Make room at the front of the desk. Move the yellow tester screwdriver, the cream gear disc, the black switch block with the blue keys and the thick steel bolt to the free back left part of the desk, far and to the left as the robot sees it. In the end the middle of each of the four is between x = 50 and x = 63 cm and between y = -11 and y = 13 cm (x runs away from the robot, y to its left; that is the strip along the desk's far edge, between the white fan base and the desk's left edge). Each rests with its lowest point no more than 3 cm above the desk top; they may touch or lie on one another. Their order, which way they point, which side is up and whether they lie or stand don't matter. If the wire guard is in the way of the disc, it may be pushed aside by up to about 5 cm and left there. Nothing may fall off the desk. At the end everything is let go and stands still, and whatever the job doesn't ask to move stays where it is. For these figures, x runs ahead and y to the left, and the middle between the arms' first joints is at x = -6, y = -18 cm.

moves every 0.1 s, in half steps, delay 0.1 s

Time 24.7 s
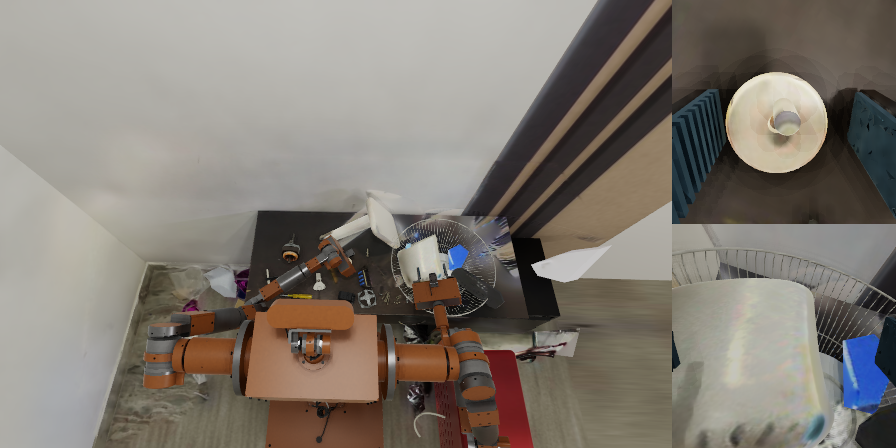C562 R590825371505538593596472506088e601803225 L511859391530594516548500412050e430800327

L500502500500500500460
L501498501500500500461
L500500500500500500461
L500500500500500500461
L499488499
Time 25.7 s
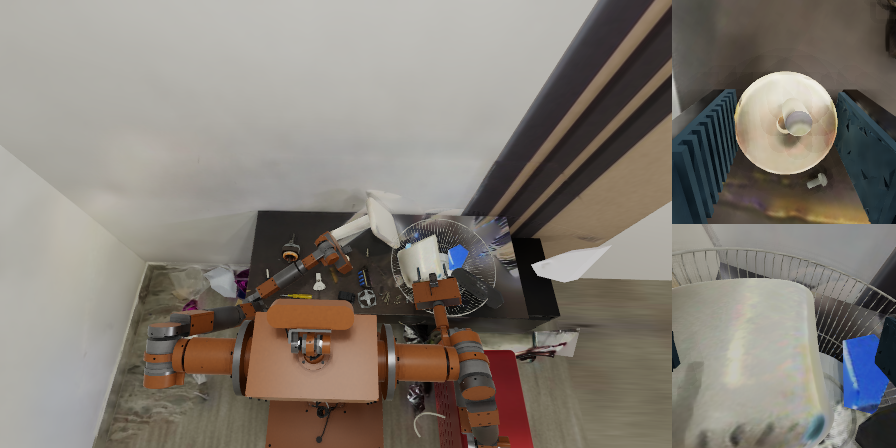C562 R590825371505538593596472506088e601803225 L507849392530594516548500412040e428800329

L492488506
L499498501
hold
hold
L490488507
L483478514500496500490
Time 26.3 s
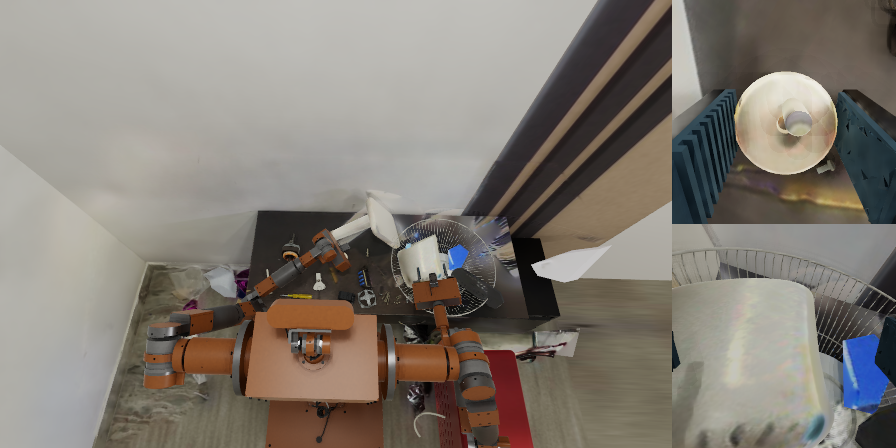C562 R590825371505538593596472506088e601803225 L505847392529594516548500412040e426799331

L464460535500490500490
L444446549500488500490
L426452568501482499490
L415464579501476499490
L407484582501474501490
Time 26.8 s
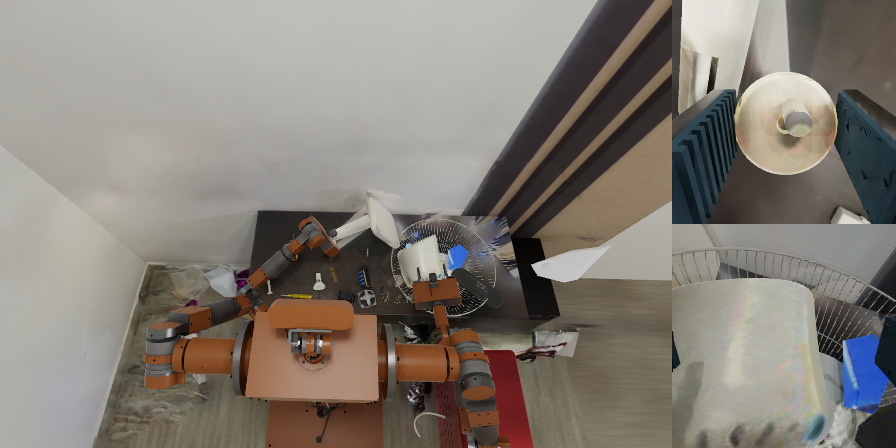C562 R590825371505538593596472506088e601803225 L488836407527594520561500420040e420797337

L407498582500472500490
L411524578500478500490
L415544573500484500490
L437564550499488501490
L459580530499494501490
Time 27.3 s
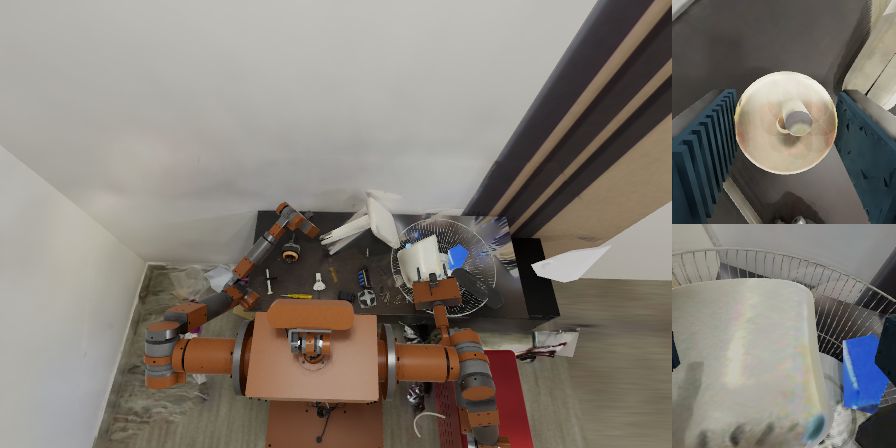C562 R590825371505538593596472506088e601803225 L466844427523594526575500434040e411795342

L483570514
L492560503
L497542500
L499524499
L500512497500500500517
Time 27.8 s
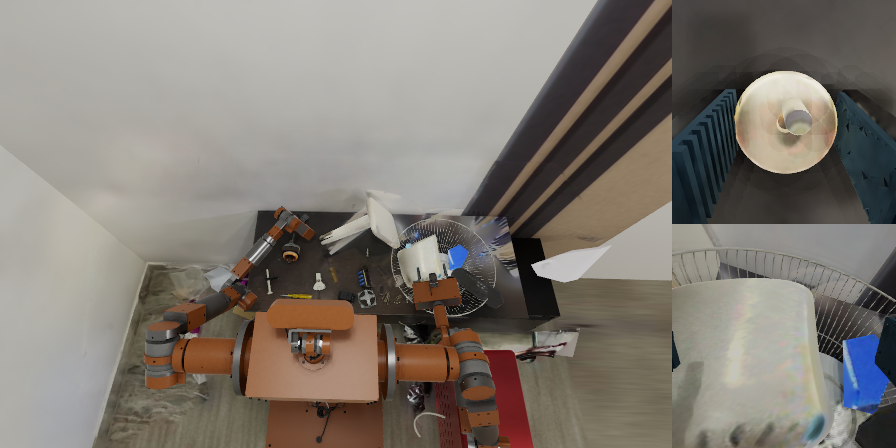C562 R590825371505538593596472506088e601803225 L464858429523594526575500434040e409796342

L500504500500500500517
L500500500500500500513
hold
hold
hold
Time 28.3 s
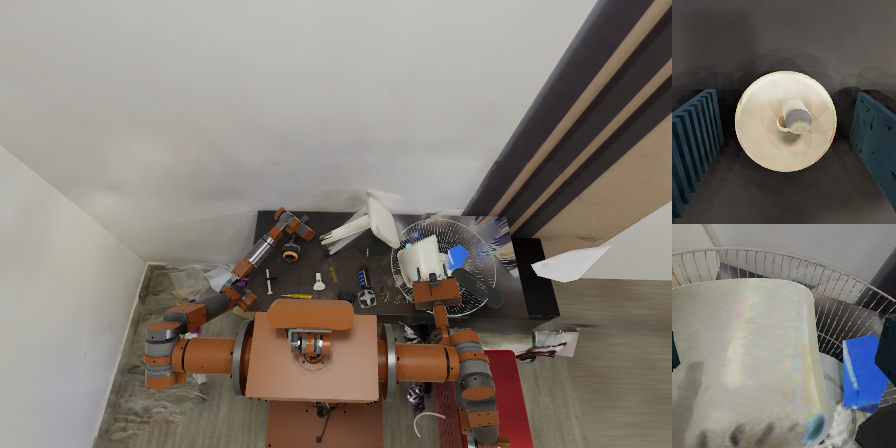C562 R590825371505538593596472506088e601803225 L464858429523594526575500434055e409796341

L500486500
L500472500
L500442489500504500500
L500416477501508499500
L499404460503514500500
L498402442501518499500
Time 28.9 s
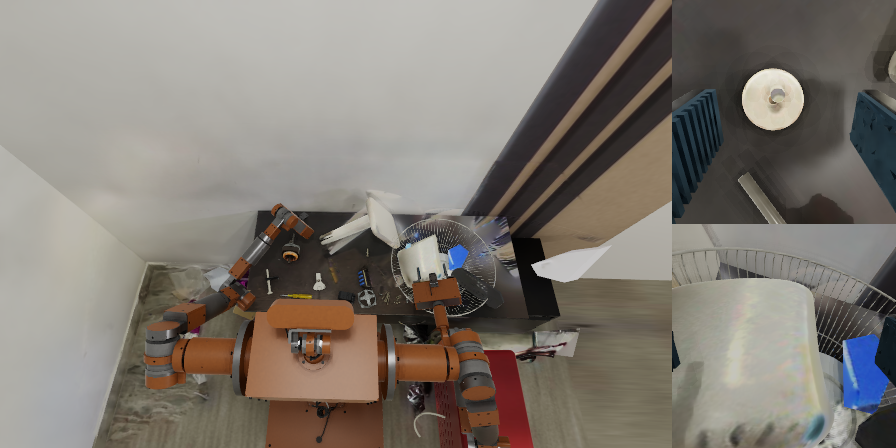C562 R590825371505538593596472506088e601803225 L463841423524594524571500429055e407797341

L497422419501526496500
L494442402501536499500
L494470391501542499491
L494490386503546497491
L491502380501544499490
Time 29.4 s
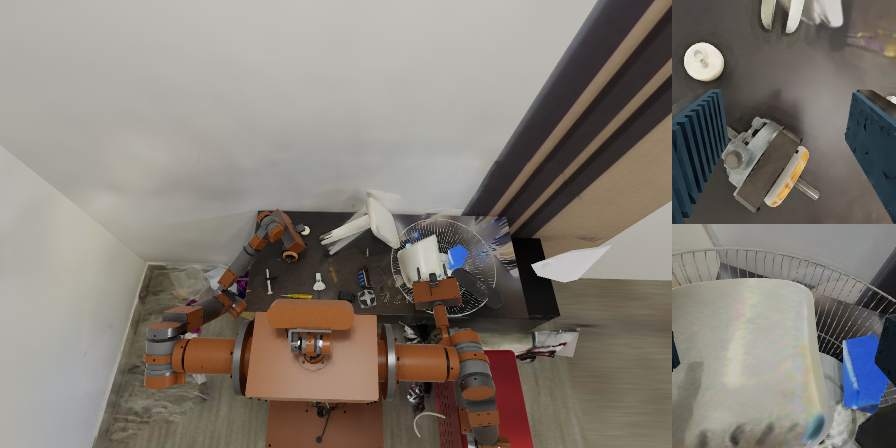C562 R590825371505538593596472506088e601803225 L463827396533593515541500409048e398802334

L491502380500544497492
L493512381500548497490
L491520383501550499492
L490546393501534499500
L493568404499518499500
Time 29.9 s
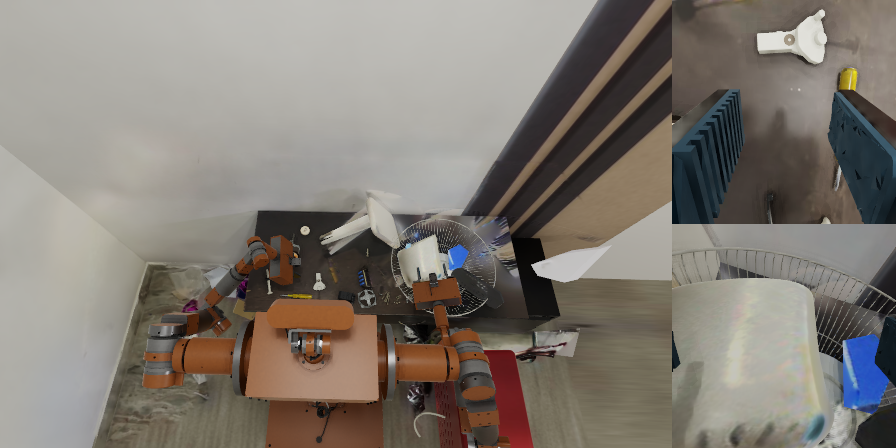C562 R590825371505538593596472506088e601803225 L461831365539592502501501400036e387809321

L497582425497512500500
L502586449500508500500
L501564470
L503540486
L503518497
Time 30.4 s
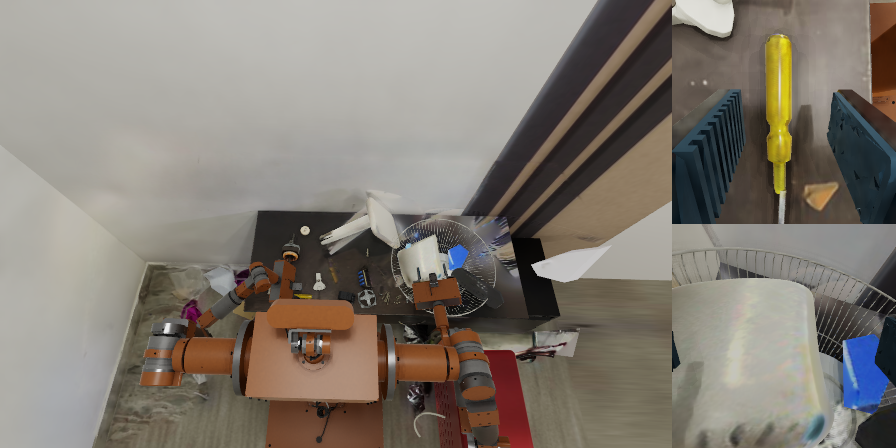C562 R590825371505538593596472506088e601803225 L462849353539592499494501400036e380815307

L500504500
hold
hold
L503510500
L504518501
L506528500
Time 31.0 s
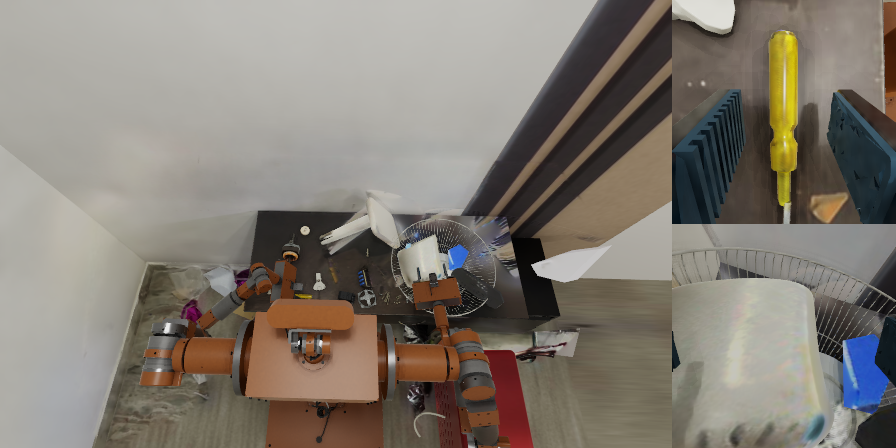C562 R590825371505538593596472506088e601803225 L462852353539592499494501400036e380815306

L508534500
L507528498
L504520499
L501514499499500501488
L500508500499500501488
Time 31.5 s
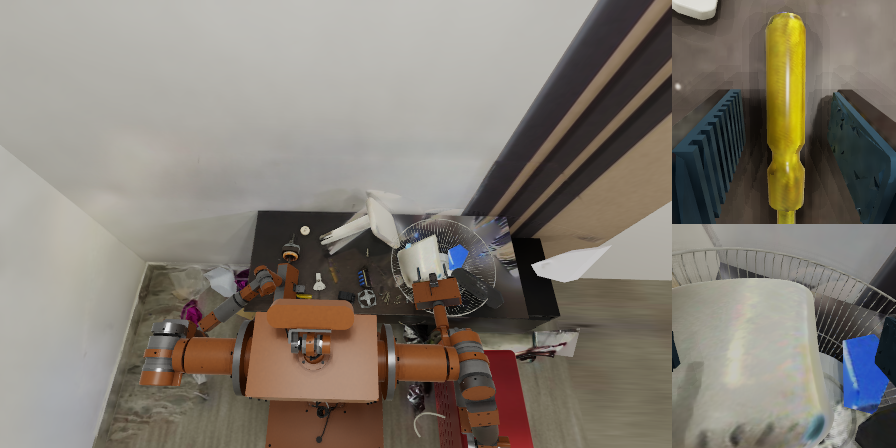C562 R590825371505538593596472506088e601803225 L464859353539592498495500400029e380815304

L501502501500500500471
L500500500500500500475
L500502500500500500485
L500502500500500500486
L500500500500500500486
L497488500
L494478500
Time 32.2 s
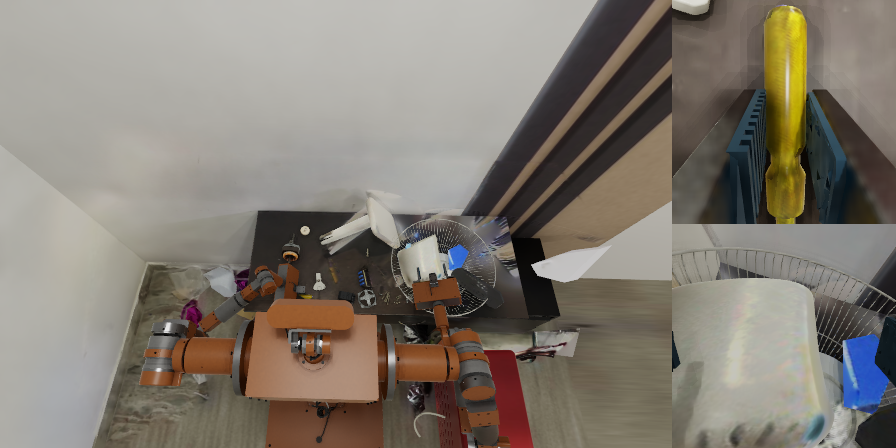C562 R590825371505538593596472506088e601803225 L463859353538592498494500400016e381815305

L487462510
L482450521
L485460524
L488476519
L493488510
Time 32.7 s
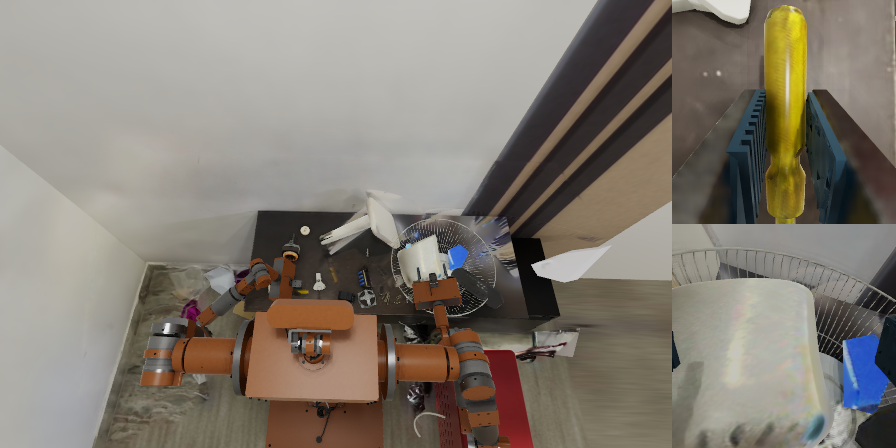C562 R590825371505538593596472506088e601803225 L460849357538592497494500400016e380814309

L497496503
hold
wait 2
L497488509500496500490
L495474514500492500490
L486446537501482499490
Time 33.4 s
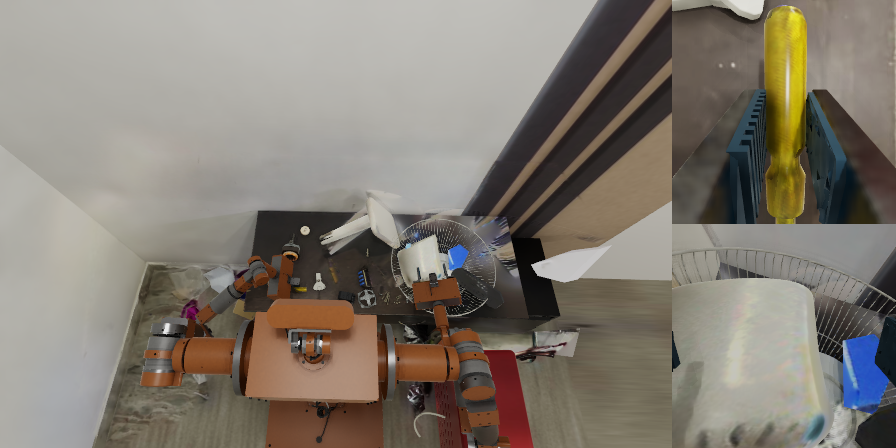C562 R590825371505538593596472506088e601803225 L459846358538593499497500400016e380812313

L480422555501476499490
L470424580501464499490
L463434598501452499490
L458460610500444500490
L455480615500438500490
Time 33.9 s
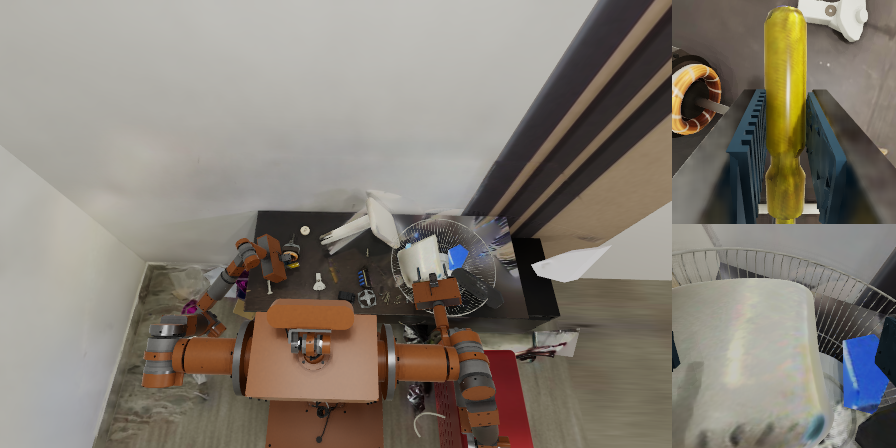C562 R590825371505538593596472506088e601803225 L449829381536592514537500407016e384809322

L451492617500436500490
L452498618501438499490
L452498615500440500490
L452498615500438500490
L455510610500438500490
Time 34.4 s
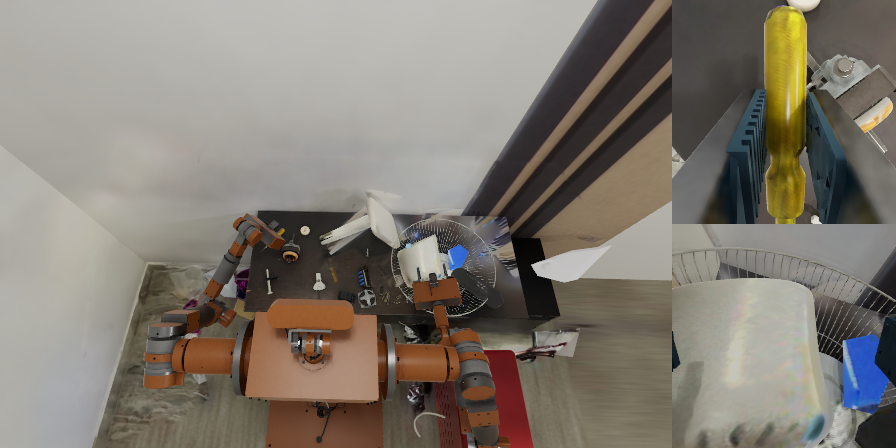C562 R590825371505538593596472506088e601803225 L435828414521592533584500446016e391805330

L458522601500440500490
L465554588500460500490
L470580580500478500490
L474588556499484501490
L482586536500490500490
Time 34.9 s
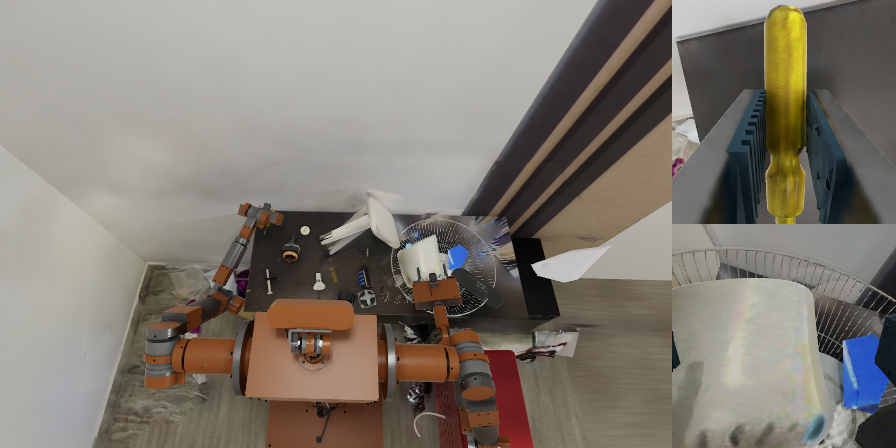C562 R590825371505538593596472506088e601803225 L425844437508592538598500478016e397801336

L490574516
L496564501
L499544499
L499526499
L500512500499500501517
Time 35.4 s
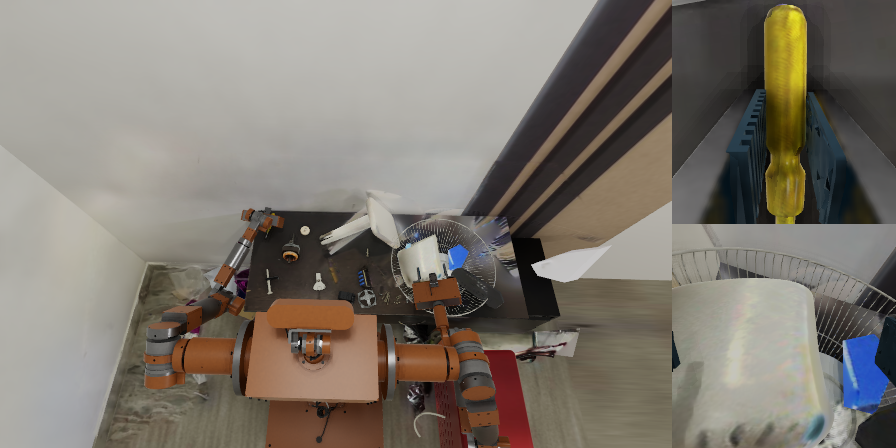C562 R590825371505538593596472506088e601803225 L425858439508592539598500480016e397801336

L500502500499500501517
L500500500500500500511
hold
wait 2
L500486500
L500470500
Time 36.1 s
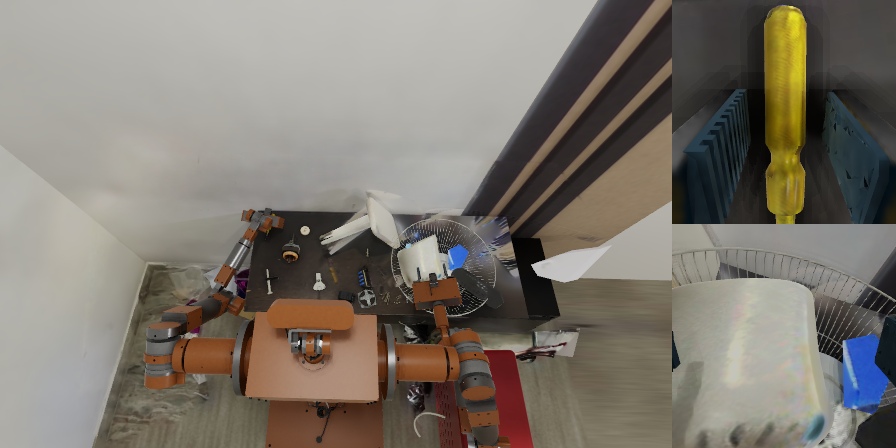C562 R590825371505538593596472506088e601803225 L424859438507592537598501480031e397801336

L511440494500506500500
L522414488501514501500
L539402480504526501500
L552400469504534504500
L563422464506544506500
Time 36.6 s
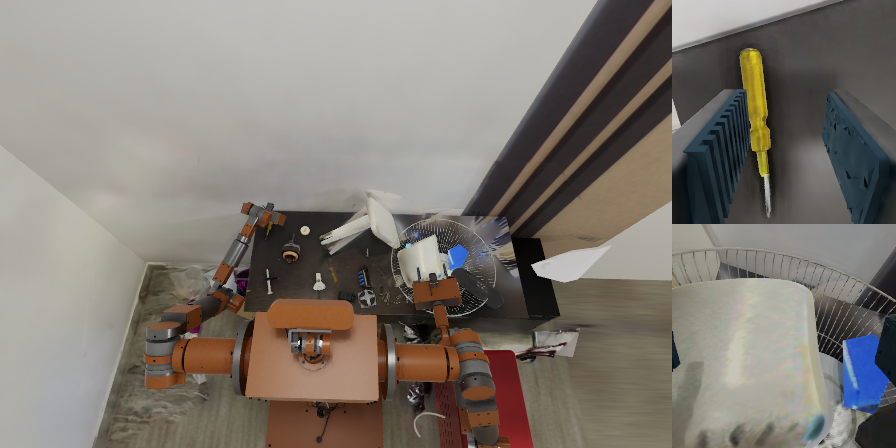C562 R590825371505538593596472506088e601803225 L432836434512592537593503463031e397799338

L573446459506552506500
L573470454504556507505
L576484454507562507505
L578494451507564507505
L581500448506564508500
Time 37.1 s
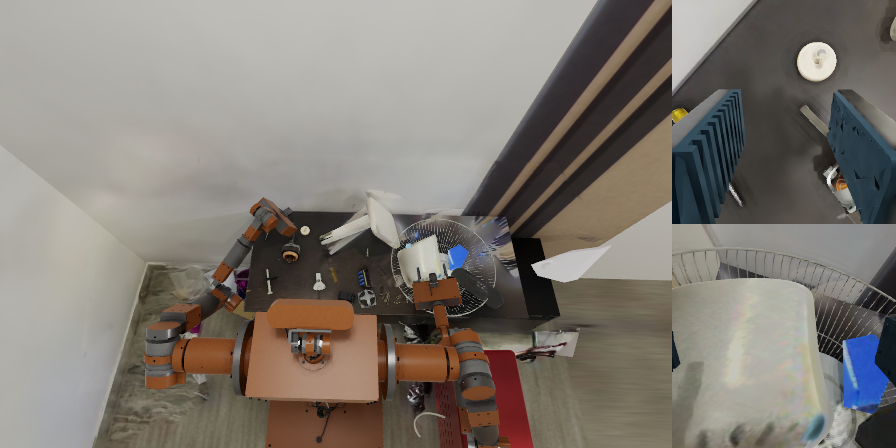C562 R590825371505538593596472506088e601803225 L454828421527591531557511419038e396797341

L583500446506564508505
L583498446507562507500
L583498446507562507500
L584500445506564508500
L584500448506564508506
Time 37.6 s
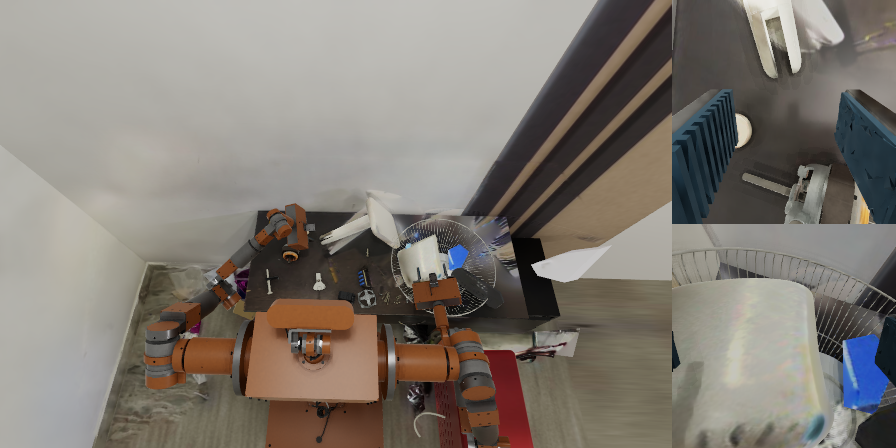C562 R590825371505538593596472506088e601803225 L477828405535592517498519402042e399793346

L584498448507564507506
L584498448507564507506
L584498448506564508500
L584496448506564508500e578472509
L584498448507564507500e588476499
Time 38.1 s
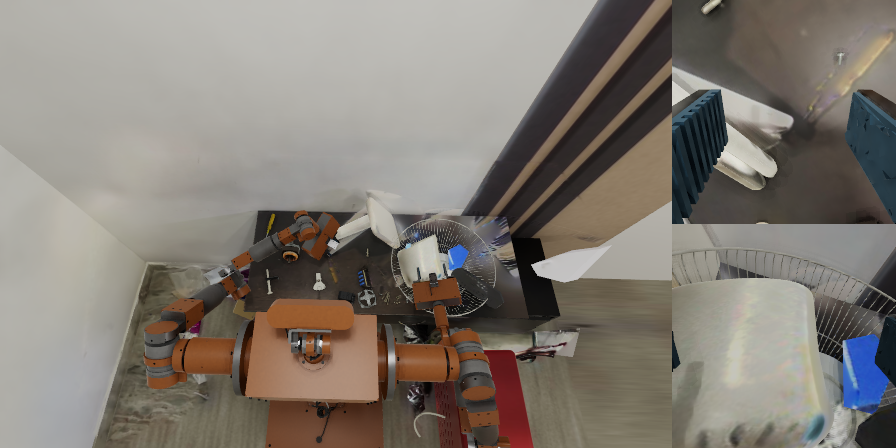C562 R590825371505538593596472506088e601803225 L500828391533594501439522424051e413785351

L580504449507564507506
L570510456506564508506
L574534455504546504500e586486475
L581556451503530503500e590506451
L569574449500522503500
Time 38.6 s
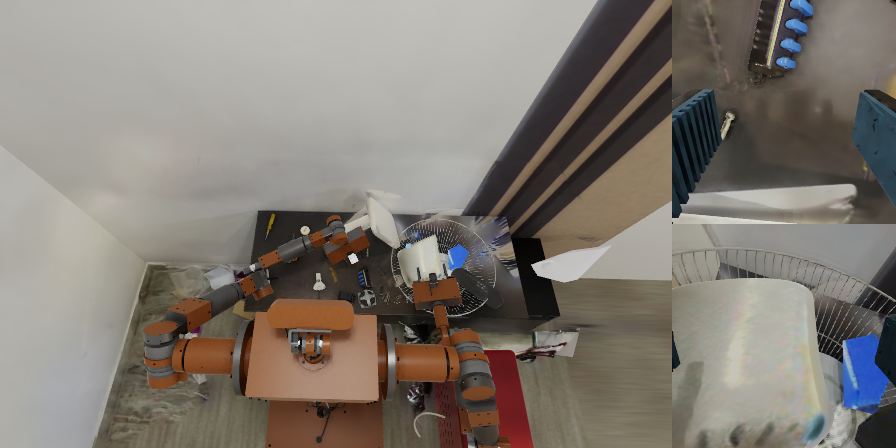C562 R590825371505538593596472506088e601803225 L521836378525596490409520463057e433780349

L548582465500518503500
L524562481500510503500
L508538491e522518469
L501518499e514516474
L504504493
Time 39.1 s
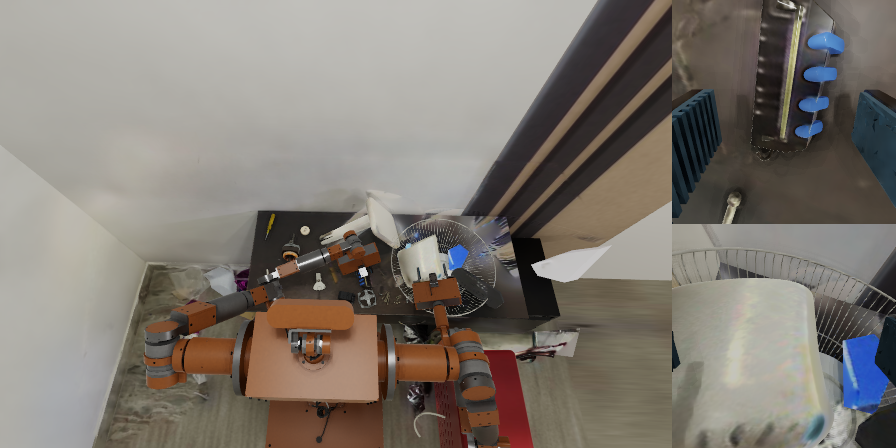C562 R590825371505538593596472506088e601803225 L527850373523597489406519471057e444781341

hold
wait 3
L503518500
L506534500500502500500
L504534499
L503530497
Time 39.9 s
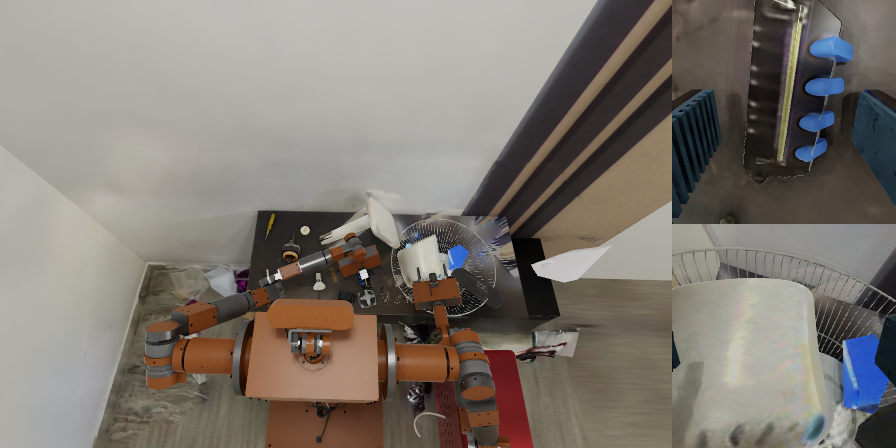C562 R590825371505538593596472506088e601803225 L528855374523597489406519472057e445781340

L503520497500502500492e511508483
L501510499500502500492e510508484
L503504494499500499460
L500502497499500499460
L500500500500500500460
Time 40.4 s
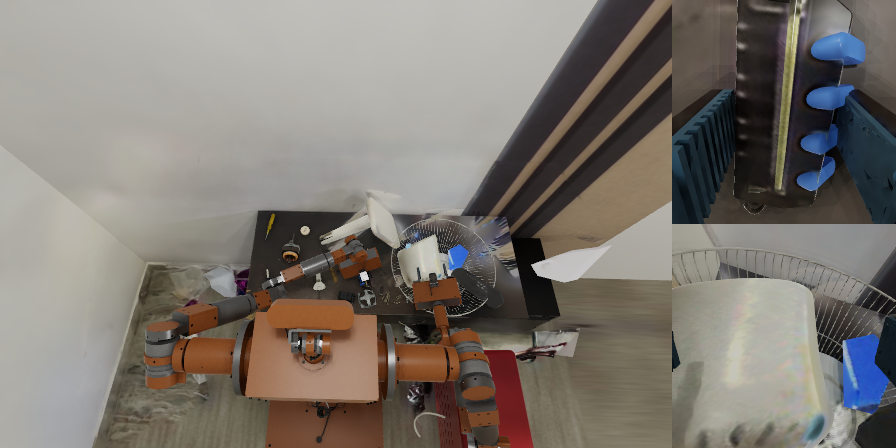C562 R590825371505538593596472506088e601803225 L529858373523597489406519473039e447782338

L500500500500500500462
L500500500500500500462
L500500500500500500462
L499488501
L496476501
L493454502
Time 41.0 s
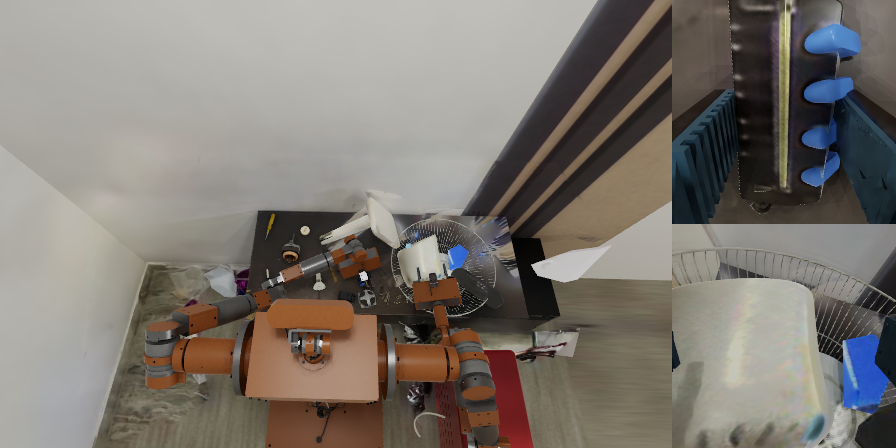C562 R590825371505538593596472506088e601803225 L528856373523597489406519473039e446782338

L489438500
L493450502
L494468503
L497484500
L500496500
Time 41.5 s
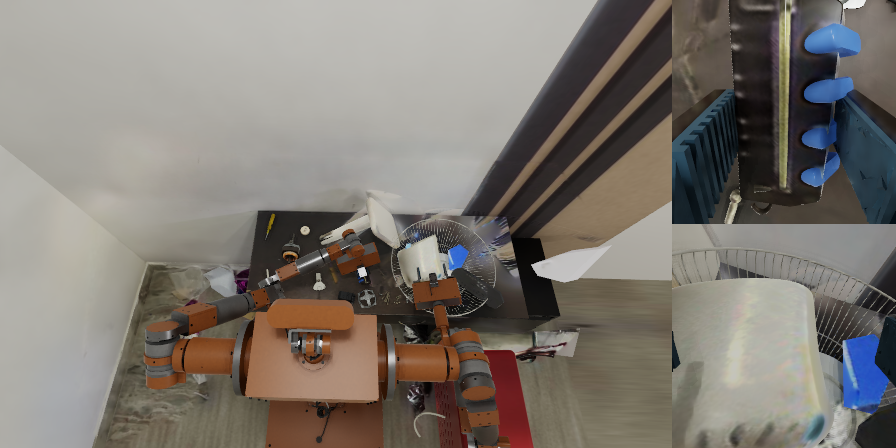C562 R590825371505538593596472506088e601803225 L526845373523597489406519473039e444782339

hold
hold
L497484503500496500490
L493468504500494500490
L476440519500488500490
L458418535500482500490
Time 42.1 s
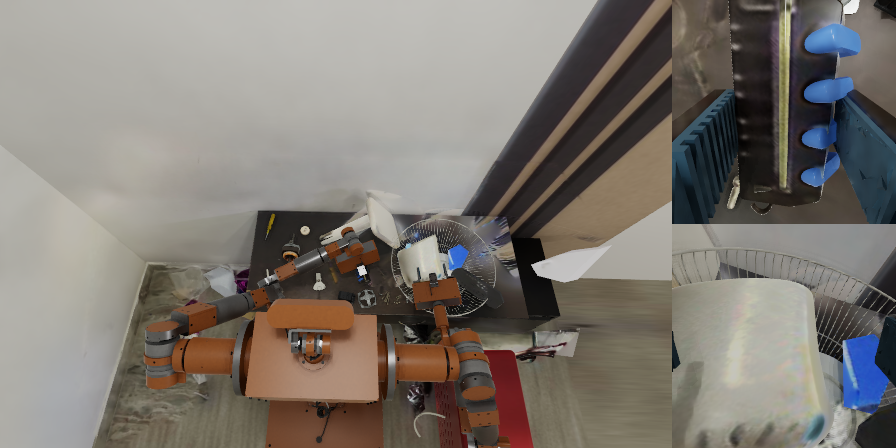C562 R590825371505538593596472506088e601803225 L523838374523597489407518467039e442783340

L451440542501458499490
L448468545501436499490
L440488545500432500490
L431496551500432500490
L426500553500432500490e456524499
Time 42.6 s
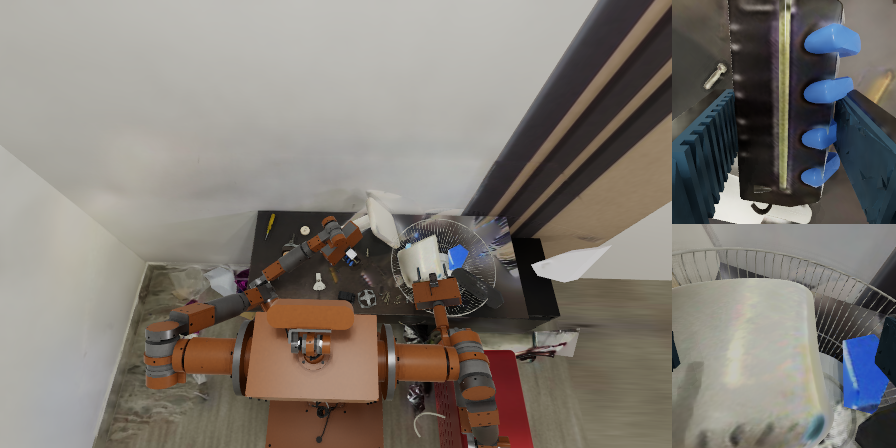C562 R590825371505538593596472506088e601803225 L508828388525597505439519423039e434788340

L423502554500432500490e458520503
L422502558500434500490
L424502555499432499490
L424502555500432500490
L424500555500432500490
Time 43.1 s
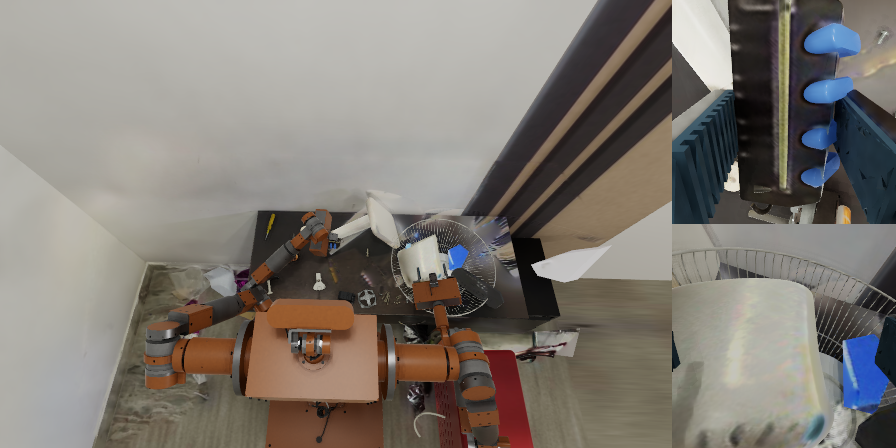C562 R590825371505538593596472506088e601803225 L487828404517597519500520402039e428792339

L424500555500432500490
L426500556500432500490
L424500555500432500490
L424498555500434500490e493484521
L427500555500432500490e493478527
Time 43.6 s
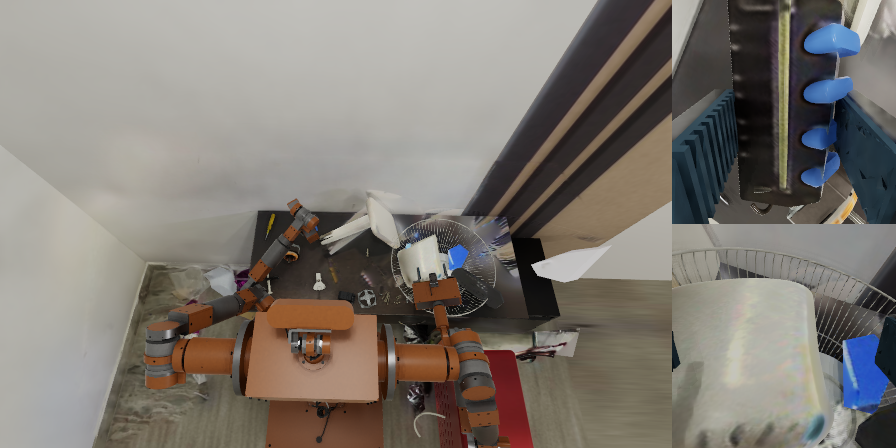C562 R590825371505538593596472506088e601803225 L466828419502597526561519423039e427791340

L426500556500432500490
L433504549500432500490
L441508543500432500490
L445538542500452500490
L445568542500470500490
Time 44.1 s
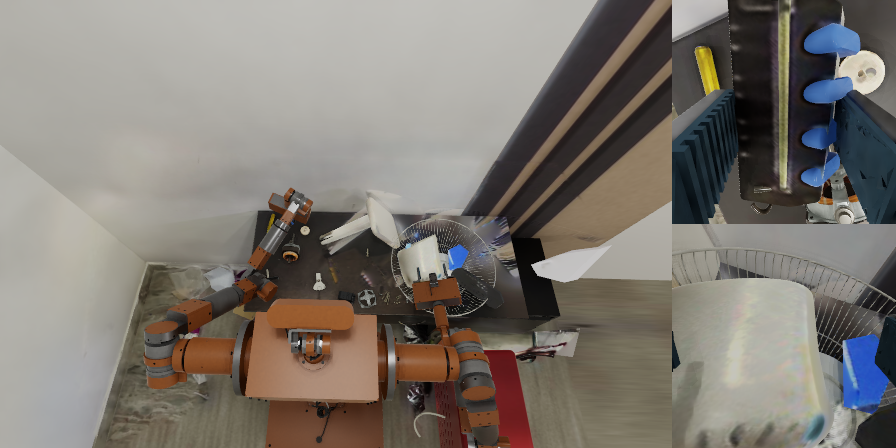C562 R590825371505538593596472506088e601803225 L448832433487596523594519472039e427785346

L462586525500482500490
L480594509500492500490
L492582503
L494566497
L497544497
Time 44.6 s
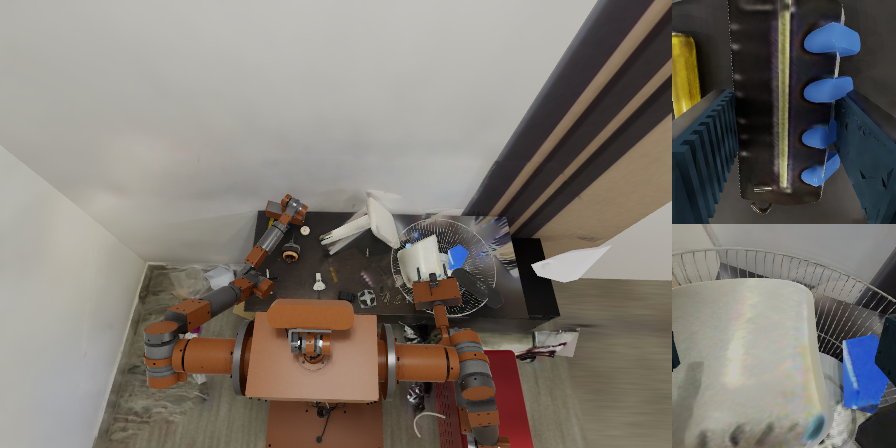C562 R590825371505538593596472506088e601803225 L442855436485597521596519481039e424785347

L499528499
L500512500499500501517
L500502500499500501517
L500500500500500500513
hold
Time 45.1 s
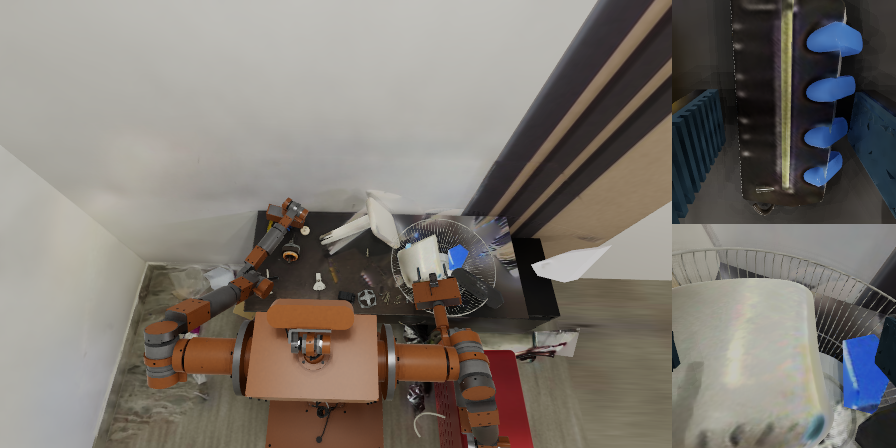C562 R590825371505538593596472506088e601803225 L441858436484597521596520481055e424785347

hold
hold
L500484500
L501468499
L524444490504504496500
L548424479508510491500
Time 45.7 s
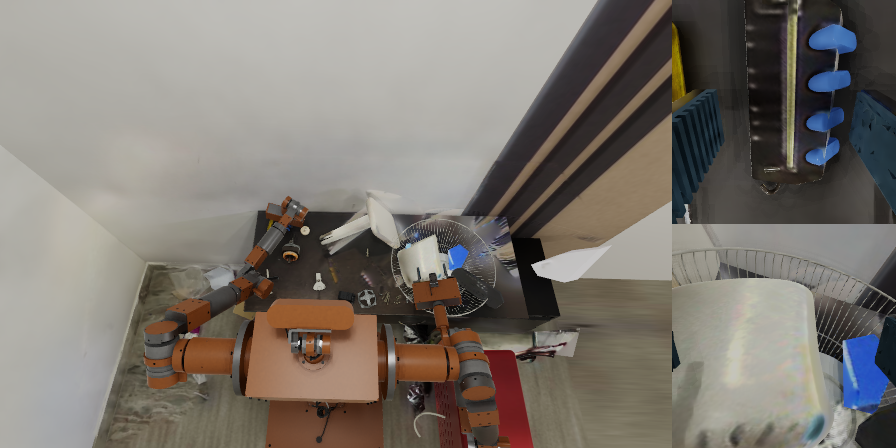C562 R590825371505538593596472506088e601803225 L443850435486597522596519480055e425787345

L577430466514514488500
L594438455515514487500
L607458445517518483500
L612474445521522481500
L612492442521524481491e499548435
